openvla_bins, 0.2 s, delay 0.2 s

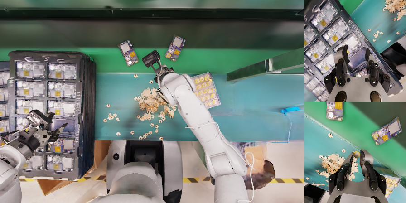R 40 -141 757, -20 -42 89, 84 -54 -7, 18. L -377 78 647, 32 -52 79, 77 63 10, 48. Camera 854, -1 2 -100

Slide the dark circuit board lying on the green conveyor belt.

112 123 133 128 128 133 13 124 145 132 124 120 152 102
